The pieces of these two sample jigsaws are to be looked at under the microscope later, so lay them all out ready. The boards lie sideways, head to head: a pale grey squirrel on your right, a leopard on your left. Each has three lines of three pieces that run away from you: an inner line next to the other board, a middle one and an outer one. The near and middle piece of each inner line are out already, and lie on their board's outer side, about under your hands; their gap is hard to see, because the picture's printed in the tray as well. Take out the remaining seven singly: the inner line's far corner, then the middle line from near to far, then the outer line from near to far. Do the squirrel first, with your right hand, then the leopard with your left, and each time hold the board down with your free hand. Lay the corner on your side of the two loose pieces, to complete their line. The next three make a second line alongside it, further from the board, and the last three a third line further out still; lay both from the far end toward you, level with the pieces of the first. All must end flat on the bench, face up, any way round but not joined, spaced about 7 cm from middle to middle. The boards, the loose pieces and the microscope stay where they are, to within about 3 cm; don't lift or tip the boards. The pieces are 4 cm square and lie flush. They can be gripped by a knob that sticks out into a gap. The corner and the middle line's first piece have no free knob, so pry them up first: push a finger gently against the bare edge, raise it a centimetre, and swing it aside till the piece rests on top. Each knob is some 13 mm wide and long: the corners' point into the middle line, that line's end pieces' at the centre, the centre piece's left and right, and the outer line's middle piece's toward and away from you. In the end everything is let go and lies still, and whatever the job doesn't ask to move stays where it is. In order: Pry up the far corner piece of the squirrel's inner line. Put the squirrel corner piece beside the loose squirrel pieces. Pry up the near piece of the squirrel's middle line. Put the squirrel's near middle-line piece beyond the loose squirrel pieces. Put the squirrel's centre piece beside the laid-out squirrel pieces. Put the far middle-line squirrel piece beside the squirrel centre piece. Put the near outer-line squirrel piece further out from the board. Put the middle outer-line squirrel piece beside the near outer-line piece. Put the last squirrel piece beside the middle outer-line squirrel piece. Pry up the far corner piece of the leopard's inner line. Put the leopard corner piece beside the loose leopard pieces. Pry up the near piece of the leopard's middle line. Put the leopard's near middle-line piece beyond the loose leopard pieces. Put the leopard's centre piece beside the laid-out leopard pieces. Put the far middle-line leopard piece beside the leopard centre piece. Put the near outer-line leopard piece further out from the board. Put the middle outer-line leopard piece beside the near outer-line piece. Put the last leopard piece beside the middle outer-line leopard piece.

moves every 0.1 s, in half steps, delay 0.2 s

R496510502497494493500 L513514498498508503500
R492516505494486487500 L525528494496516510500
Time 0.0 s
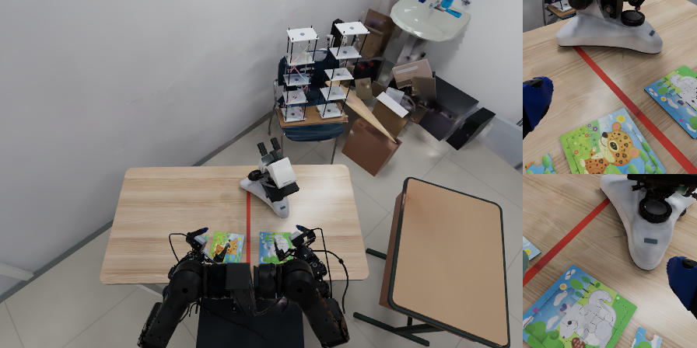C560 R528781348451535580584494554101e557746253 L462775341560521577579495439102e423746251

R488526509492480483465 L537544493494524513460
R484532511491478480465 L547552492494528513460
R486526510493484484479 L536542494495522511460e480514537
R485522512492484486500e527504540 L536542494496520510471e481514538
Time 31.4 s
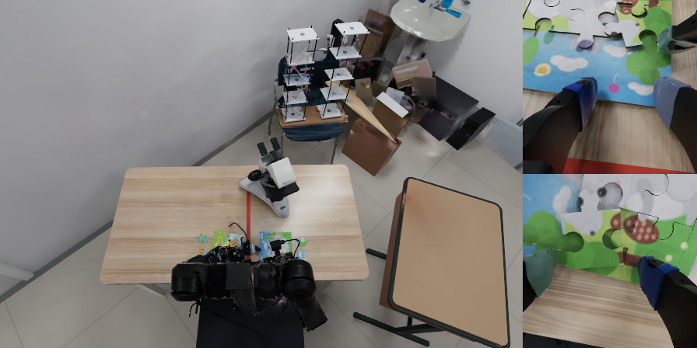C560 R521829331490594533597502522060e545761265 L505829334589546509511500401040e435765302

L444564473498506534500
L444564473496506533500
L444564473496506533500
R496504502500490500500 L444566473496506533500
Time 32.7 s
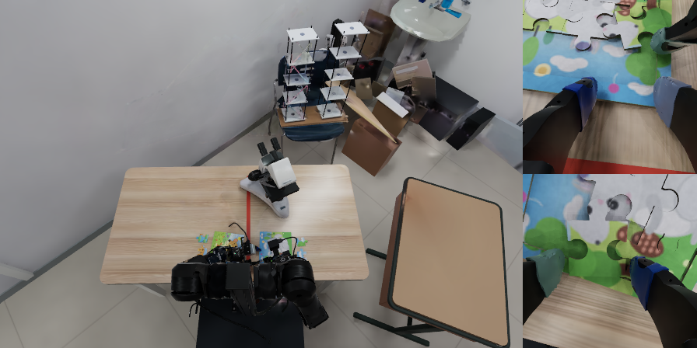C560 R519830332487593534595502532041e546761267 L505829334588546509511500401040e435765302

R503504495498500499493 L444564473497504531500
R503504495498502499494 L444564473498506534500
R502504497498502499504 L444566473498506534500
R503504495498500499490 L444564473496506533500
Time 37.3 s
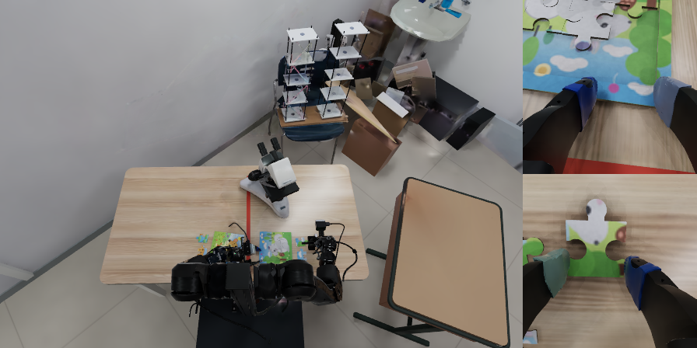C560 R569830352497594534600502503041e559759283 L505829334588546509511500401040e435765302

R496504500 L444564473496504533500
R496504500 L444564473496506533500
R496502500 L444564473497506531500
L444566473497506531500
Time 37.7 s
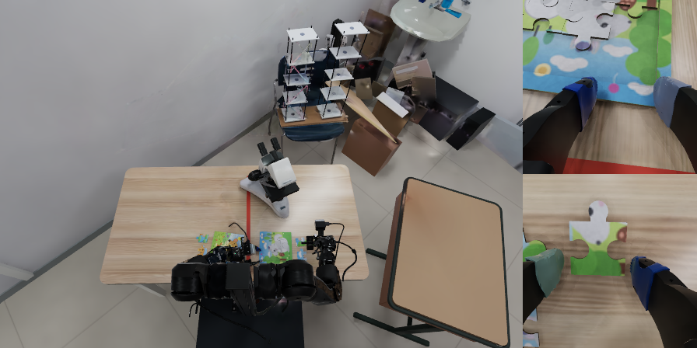C560 R569830352496594535600503503049e559759284 L505829334588546509511500401040e435765302

L444564473496506533500
L444564473498506534500
L444564473498506534500
L444564473496506533500
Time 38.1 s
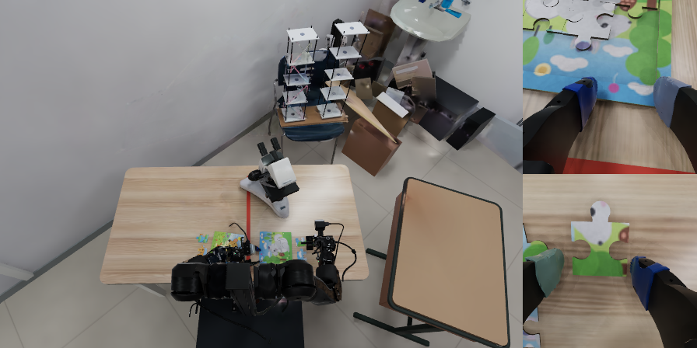C560 R568830352496594535600503503049e559759284 L505829334588546509511500401040e435765302

L444566473496506533500
R500492500 L444564473496506533500
R500484500 L444564473496506533500
R492478498498490499500 L444564473498506534500
R485476498498480499500 L444564473498506534500
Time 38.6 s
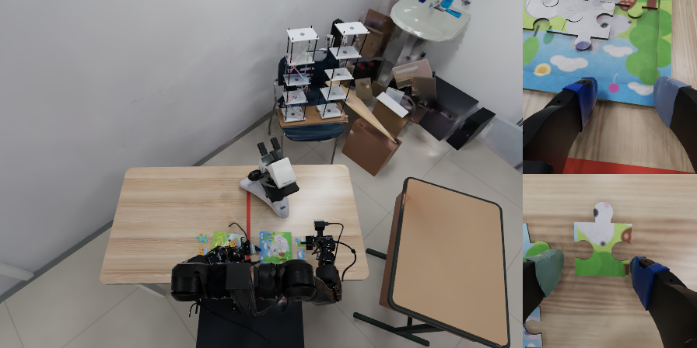C560 R568829352496594535600503504049e559759283 L505829334588546509511500401040e435765302

R469478497500468500472 L444566473496506533500
R458480493500462500472 L444564473497504531500
R450484490498458499485 L444564473496504533500
R450486490498458499500 L443564474496506533500
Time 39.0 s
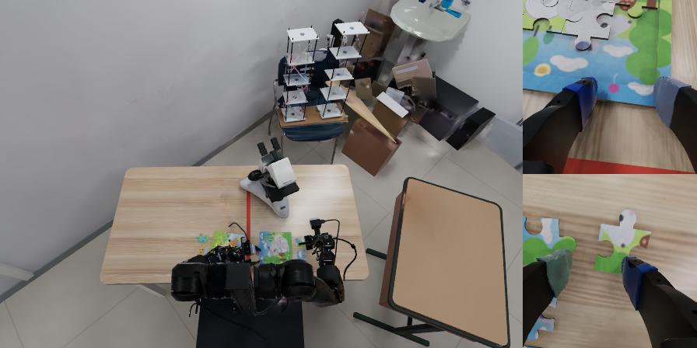C560 R562825352490593534598503520030e560758282 L505829334588546509511500401040e435765302

R447490491498458499500 L444564473496506533500
R447494491499460497500 L444564473496506533500
R447498491499460497500 L444564473497506531500
R447498495500458500500 L444564473497504531500
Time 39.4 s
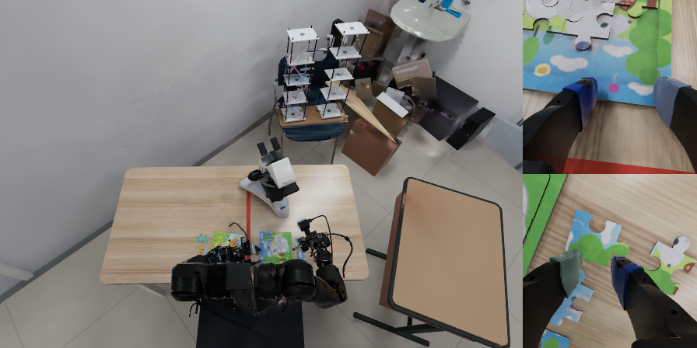C560 R551823350480594529588504547022e562756282 L505829334588546509511500401040e435765302

R447496498500458500500 L444566473496506533500
R447496498501460498500 L444566473496506533500
R444496499503460499500e514490530 L444564473496506533500
R443496498502458501500e516488536 L444564473498506534500
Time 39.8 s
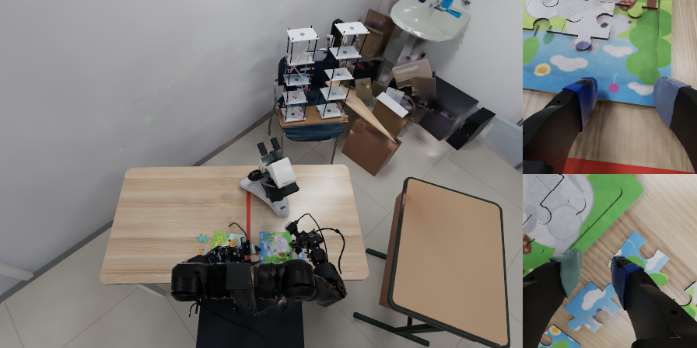C560 R539823348474594521570504571022e562756284 L505829334588546509511500401040e435765302

R450498497501458498500 L444566473498506534500
R448498501501458498500 L444564473496506533500
R444502499500460500500 L444564473496506533500
R444504499501462503500e498496546 L444564473496506533500
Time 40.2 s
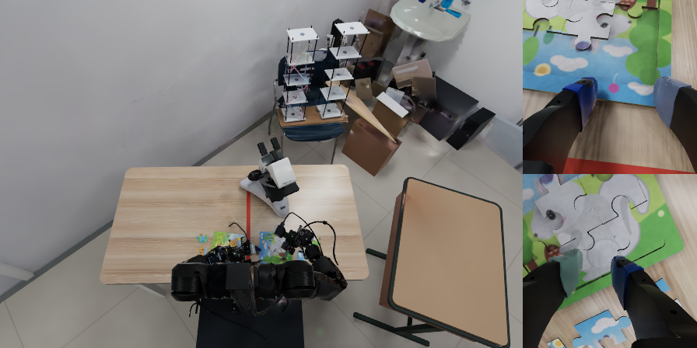C560 R528823347469594513546503588022e563755290 L505829334588546509511500401040e435765302

R467504501502476501500e507486537 L444564473496506533500
R480504502502478497500 L444564473496504533500
R479504504502476497500 L444564473496506533500
R471504501500476500500 L444564473497506531500
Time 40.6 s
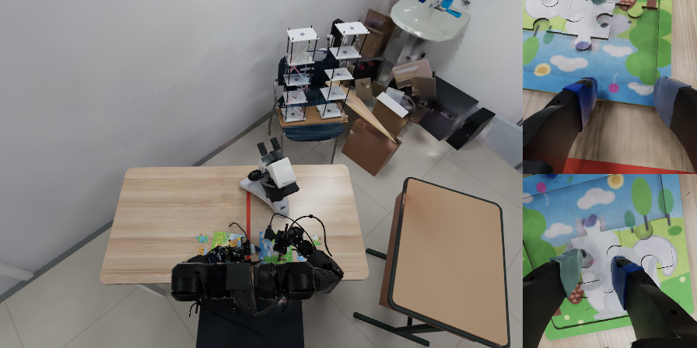C560 R518824346466594506523503597022e562755297 L505829334588546509511500401040e435765302

R480502502499486502500e502488532 L444564473497506531500
R487504502500488500500e506484532 L444566473496506533500
R495506504502486497500 L444566473498506534500
R492506505502486497500 L444564473498506534500
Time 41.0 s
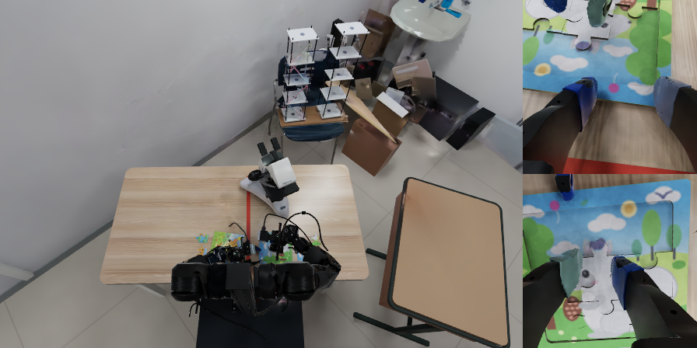C560 R512825345464593500511504599022e561755301 L505829334588546509511500401040e435765302

R492502502500490500500 L444564473498506534500
R494506501e504486524 L444564473496506533500
R503512502e506482525 L444564473496506533500
R511516505 L444566473496506533500
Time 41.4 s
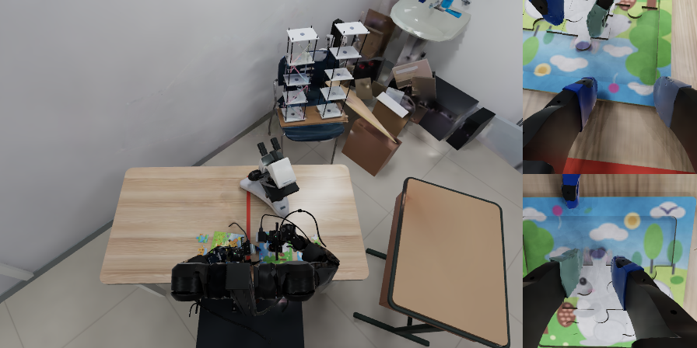C560 R510826345464593498503503600022e561754304 L505829334588546509511500401040e435765302

R509508505 L444564473496504533500
R503502502 L444564473496506533500
L444564473496506533500
L444564473497504531500
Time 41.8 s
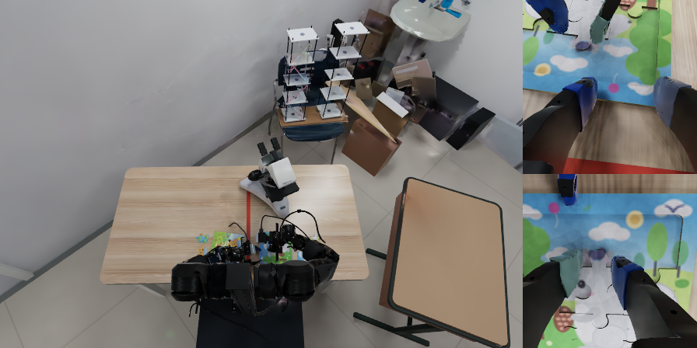C560 R511828345465594498503503600022e561752307 L505829334588546509511500401040e435765302

L444564473497506531500
L444566473496506533500
L444566473496506533500
L444564473498506534500
R503508502 L444564473498506534500
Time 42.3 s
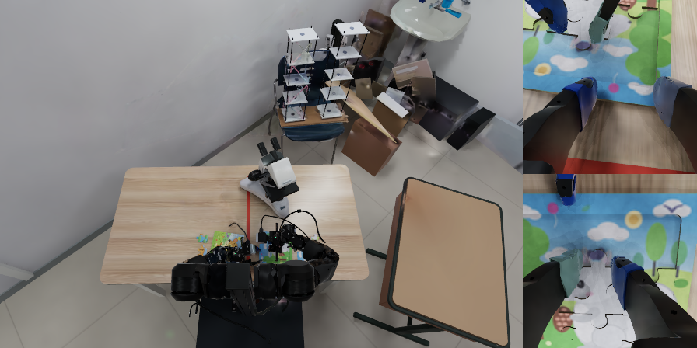C560 R511828345465594498503503600022e561753307 L505829334588546509511500401040e435765302

R506516501 L444564473496506533500
R504516500 L444564473497504531500
R503512499e499494513 L444566473496504533500
R500506500e501492514 L444564473496506533500
R506504499 L444564473497506531500
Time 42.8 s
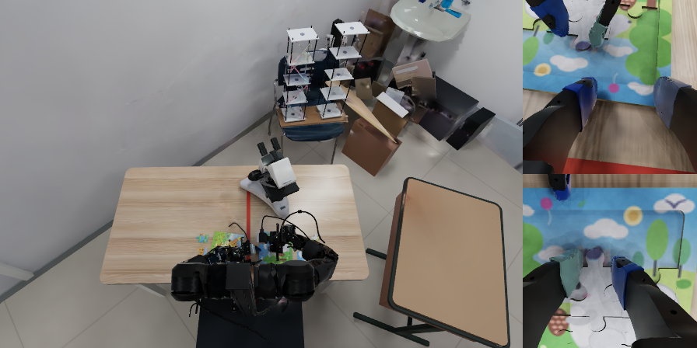C560 R511830345464593499503502600022e560753308 L505829334588546509511500401040e435765302

R506504499499500497486 L444564473497504531500
R506504499499500497486 L444566473496506533500
R506504499500500500493 L444564473498506534500
R506504501 L444564473498506534500
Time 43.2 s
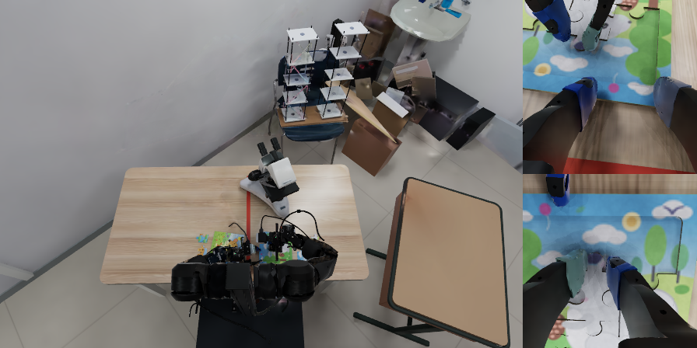C560 R511830345464593498502503600013e560752309 L505829334588546509511500401040e435765302

R502496501 L444564473496506533500
R499488502 L444564473497504531500
R501474503501500498504 L444564473497504531500
R499462502 L444564473496506533500
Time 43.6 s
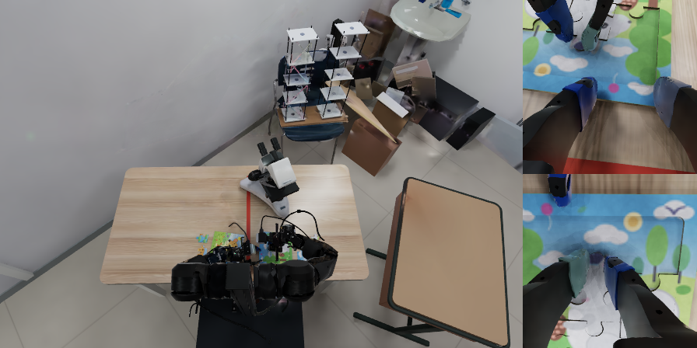C560 R511830345465593498502503600012e561752309 L505829334588546509511500401040e435765302

R498472503 L444564473496506533500
R498486503 L444564473497506531500
R499496502 L444564473497506531500
R499496502 L444566473496506533500
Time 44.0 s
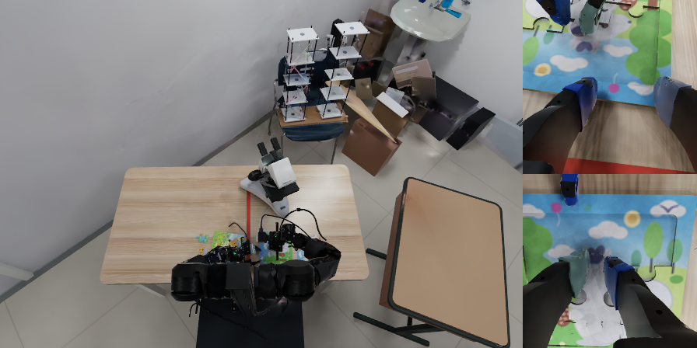C560 R511826345466594498502503600012e563750309 L505829334588546509511500401040e435765302

R499496502 L444566473498506534500
R499496502 L444564473498506534500
L444564473496506533500
L444564473496506533500
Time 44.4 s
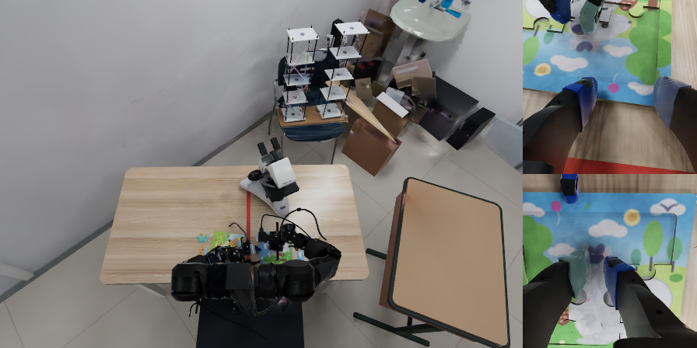C560 R511826345465594498502503600012e563750309 L505829334588546509511500401040e435765302

L444564473496506533500
L444566473496506533500
R509498501500510500500 L444566473496506533500
R517496499500520500500 L444564473496506533500
R534498498499530497500 L444564473498506534500
R545500492498534499500 L444564473498506534500
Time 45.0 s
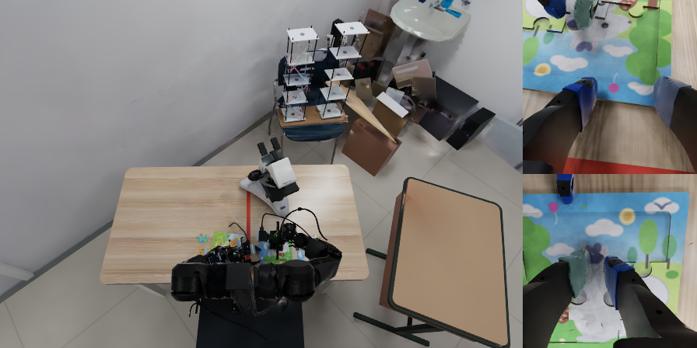C560 R512825346465594501509502600012e564749307 L505829334588546509511500401040e435765302

R551498494498536499500 L444564473496506533500
R554498493498538499500 L444564473497504531500
R554498493498538499500 L444564473497504531500
R555500491498536499500 L444564473496506533500
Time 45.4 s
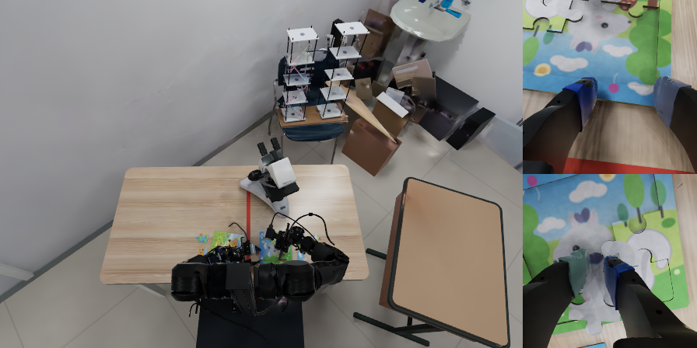C560 R520824346466594509531502595012e568747303 L505829334588546509511500401040e435765302

R555502491498536499500 L444566473496506533500
R552504492500538500500 L444566473496504533500
R551504494500538500500 L444564473496504533500
R552504492498536499500 L444564473496506533500
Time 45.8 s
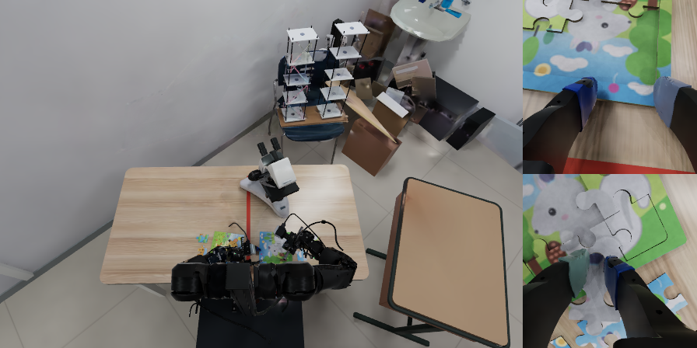C560 R531823346470594517555503584012e573744298 L505829334588546509511500401040e435765302

R552502492498536499500 L444564473496506533500
R551502494500536500500 L444564473496506533500
R551502494501536498500 L444564473497506531500
R554502493501538498500 L444564473497506531500
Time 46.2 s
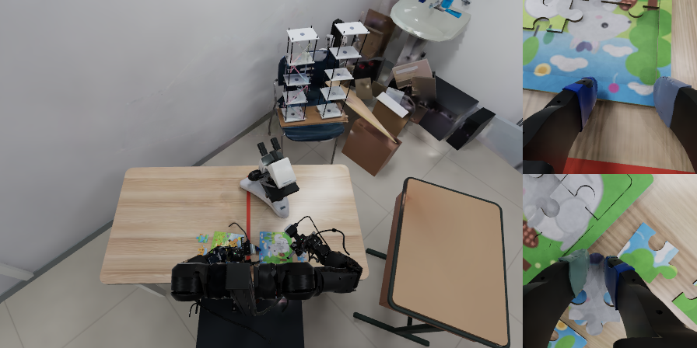C560 R542823346475594524575503566012e575741294 L505829334588546509511500401040e435765302

R554504493500538500500 L444566473496506533500
R554508493498536499500 L444564473498506534500
R555512494499536497500 L444564473498506534500
R555512494499536497500 L444564473496506533500
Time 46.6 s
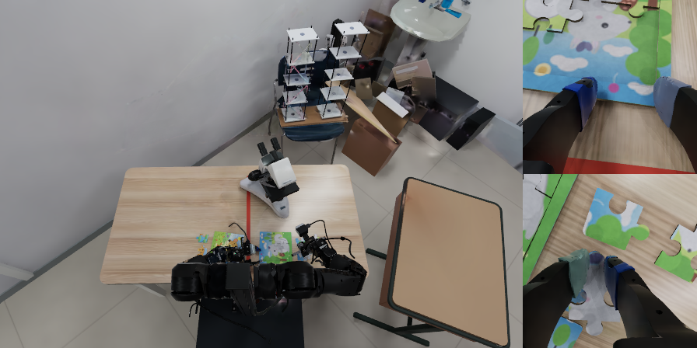C560 R552823345482594530590503544012e577738291 L505829334588546509511500401040e435765302

R535510493498522499500 L444564473496506533500
R531510496500520500500 L444566473496506533500
R532512498500524500500 L444564473496506533500
R533512497499524497500 L444564473496506533500
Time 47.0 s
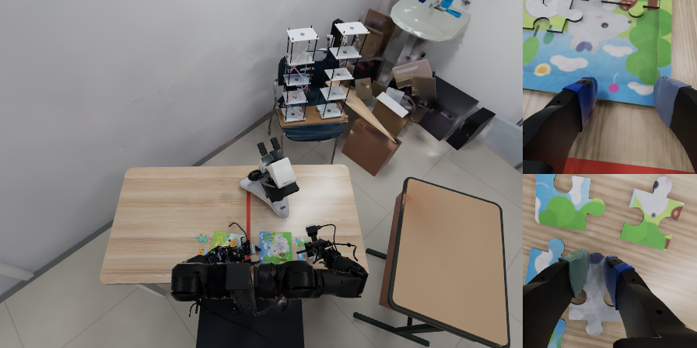C560 R560825345489594533597503525012e577738289 L505829334588546509511500401040e435765302

R515508498501514498500 L444564473496506533500
R509510496502512501500 L444564473496506533500
R512512496500514500500 L444564473496506533500
R515514495498514499500 L444564473496506533500
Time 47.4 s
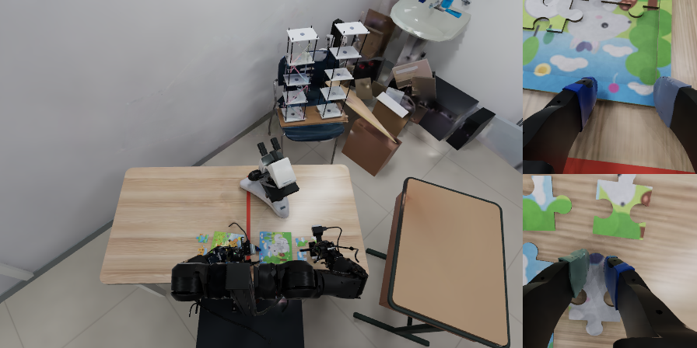C560 R565826345493594534599503512012e577738289 L505829334588546509511500401040e435765302

R508510498500510500500 L444564473496506533500
R504512498 L444564473496506533500
R501516498 L444564473496506533500
R501514498e491518492 L444566473496506533500
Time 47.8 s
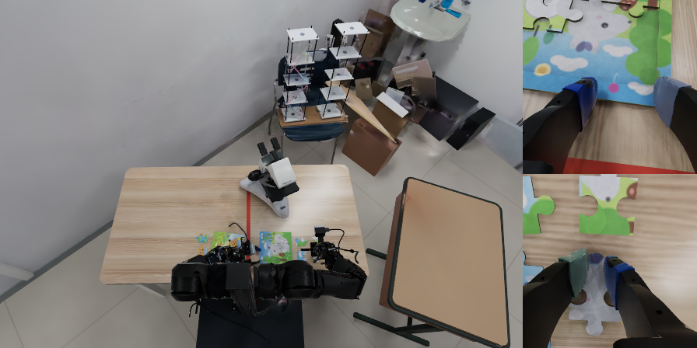C560 R568828344496594534600503504012e576740288 L505829334588546509511500401040e435765302

R498510499e491514492 L444566473496506533500
R499506494500502500514 L444564473496506533500
R500506493498500499510 L444564473498506534500
R500504496500500500505 L444564473498506534500
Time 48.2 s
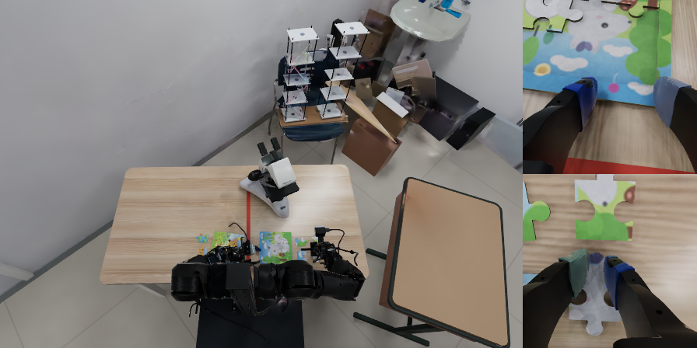C560 R568829345496593535600503503014e575742288 L505829334588546509511500401040e435765302

L444564473496504533500
L444564473497504531500
L444564473497506531500
L444564473497504531500
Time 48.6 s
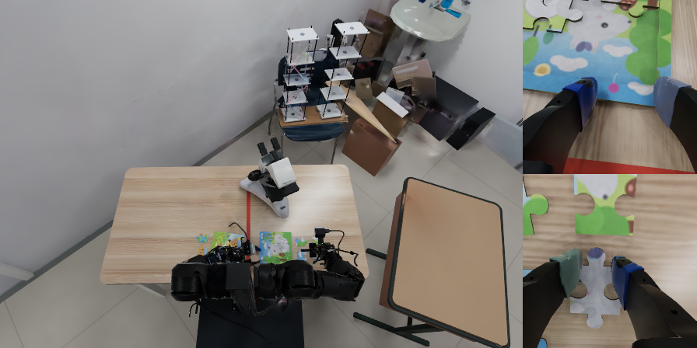C560 R568830344496594535600503503023e575742287 L505829334588546509511500401040e435765302

L444566473496504533500
L444566473496506533500
L444564473496506533500
R500492500 L444564473496506533500
R500484500 L444564473498506534500
R483472504 L444564473498506534500
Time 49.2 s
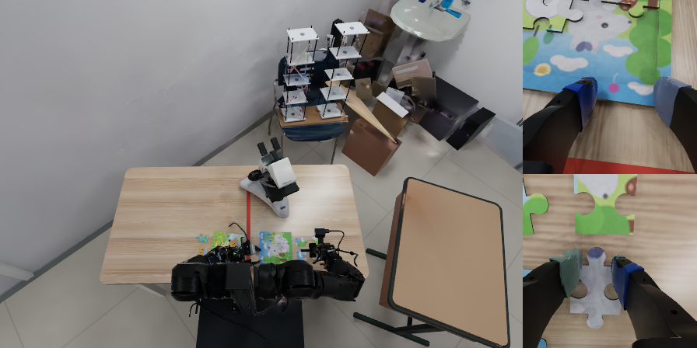C560 R568830344496594535600503503023e575742287 L505829334588546509511500401040e435765302

R466464505 L444564473496504533500
R442470506499500502500 L444566473497504531500
R430478506 L444564473497504531500
R437486506 L444564473496506533500
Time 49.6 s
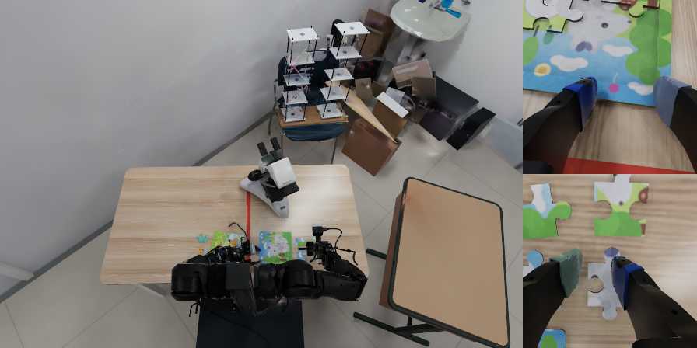C560 R564825345497594535600502503023e576740287 L505829334588546509511500401040e435765302

R434492508501500503500 L444564473496506533500
R430498506 L444566473496506533500
R426498506 L444566473498506534500
R425498508500500504500e467542503 L444564473498506534500
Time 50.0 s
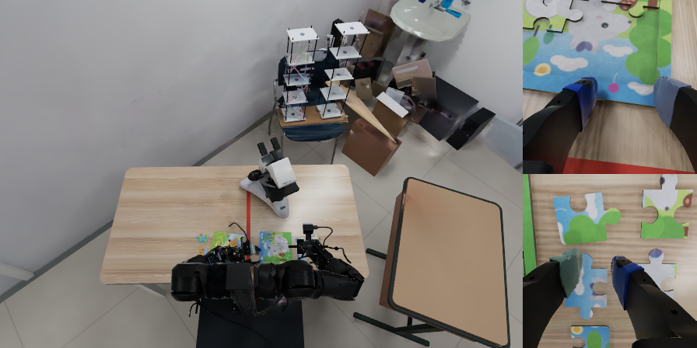C560 R553823346499594535600501500023e574743288 L505829334588546509511500401040e435765302

R425500508e460548504 L444564473496506533500
R425498510 L444564473496506533500
R430504506498502503500 L444564473496506533500
R438504509 L444564473496506533500
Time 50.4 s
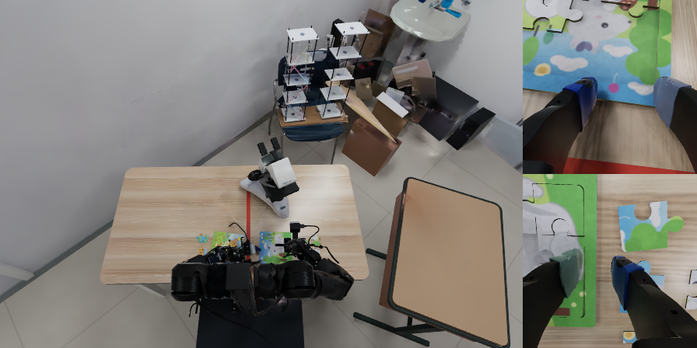C560 R539823347498594534600502500023e568751289 L505829334588546509511500401040e435765302

R440506505e457536502 L444566473496506533500
R460506504e462530493 L444564473496504533500
R467508501501504503500 L444564473496506533500
R474512496 L444564473496506533500
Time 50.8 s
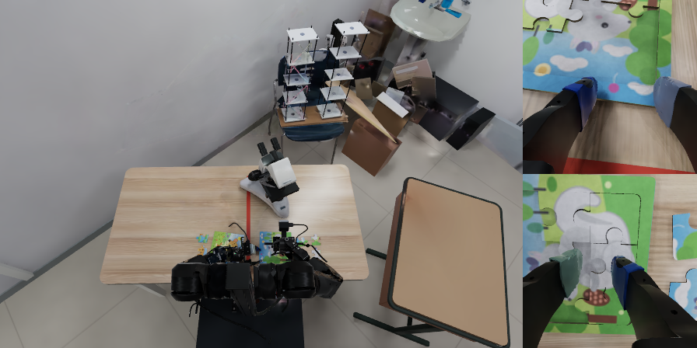C560 R527823350498594535600503500023e561758291 L505829334588546509511500401040e435765302

R478510498 L444564473497504531500
R483508501e470518488 L444566473497504531500
R486506501e467520485 L444564473496506533500
R489512495 L444566473498506534500
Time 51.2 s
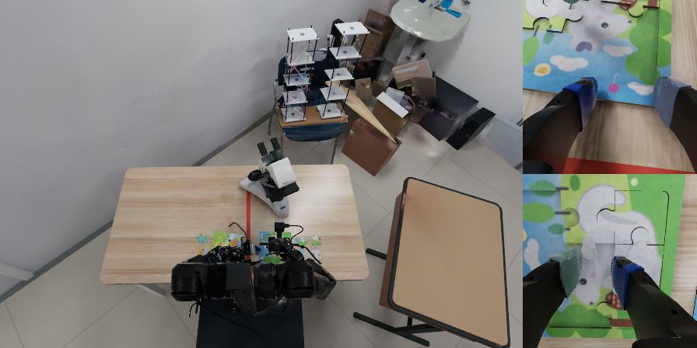C560 R523825349498594535600502499023e556760290 L505829334588546509511500401040e435765302

R494516494 L444564473498506534500
R499516497 L444564473496506533500
R500508500e480510487 L444564473496506533500
Re484508488 L444566473496506533500
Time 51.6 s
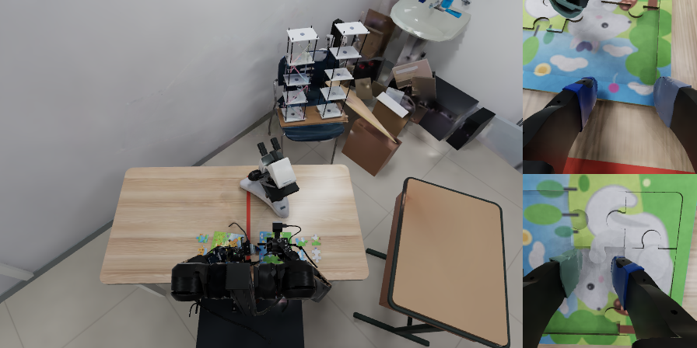C560 R522828349498594535600503498023e552763288 L505829334588546509511500401040e435765302

R498502496 L444564473496506533500
R499502494 L444564473496506533500
L444564473496506533500
L444566473496506533500
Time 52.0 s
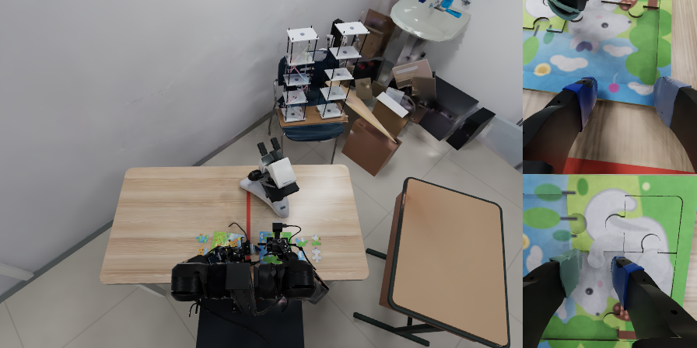C560 R522828350498593536600502498023e550764287 L505829334588546509511500401040e435765302

L444564473496506533500
L444564473496506533500
L444564473498506534500
R499508497 L444564473498506534500
R498516496 L444564473497506531500
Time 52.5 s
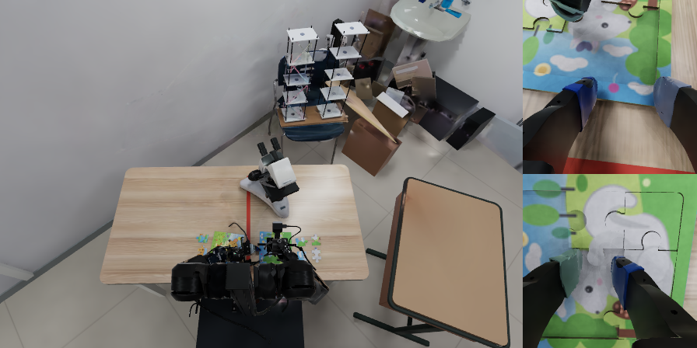C560 R522828349498594535600502498023e550764287 L505829334588546509511500401040e435765302

R498516496 L444566473497504531500
R499512497e478508486 L444566473496504533500
R498508499e476508485 L444564473498506534500
R499506494 L444564473498506534500
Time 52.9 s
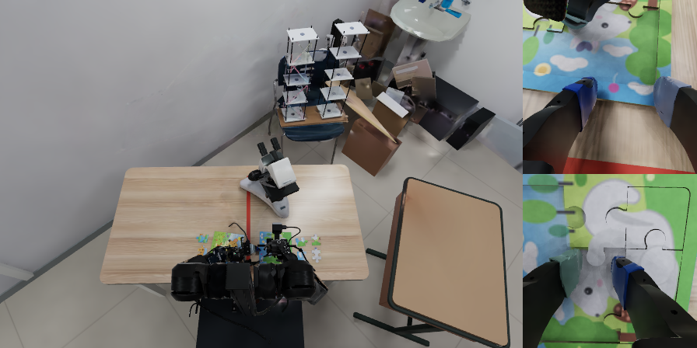C560 R522830349498594535600502499023e549764286 L505829334588546509511500401040e435765302

R499504494497500501486 L444564473496506533500
R499504494497500501486 L444564473496504533500
R499504494497500501493e485504491 L444564473497504531500
R499506494e481506488 L444564473497506531500
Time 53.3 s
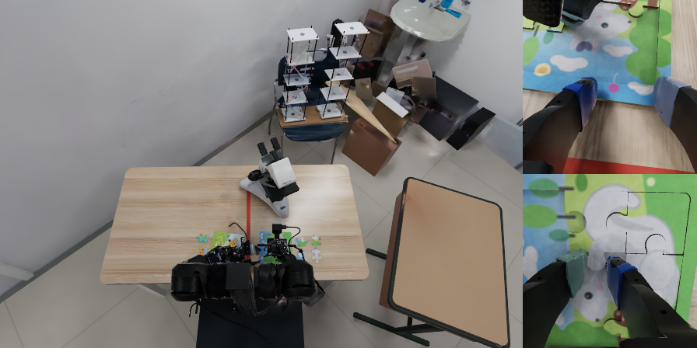C560 R522830350498593536600502499014e546765285 L505829334588546509511500401040e435765302

R498498496 L444564473496506533500
R500490500 L444566473496506533500
R500476500 L444566473496506533500
R502462504 L444564473496506533500
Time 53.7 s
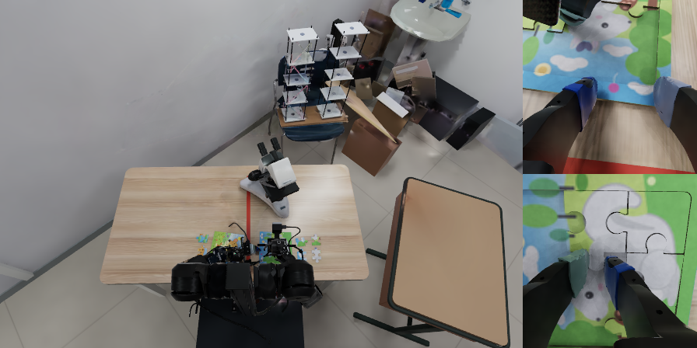C560 R521830349498594535600503498013e545766284 L505829334588546509511500401040e435765302

R505474503e492502490 L444564473498506534500
R503488507e487504490 L444566473498506534500
L444564473496506533500
L444564473496506533500
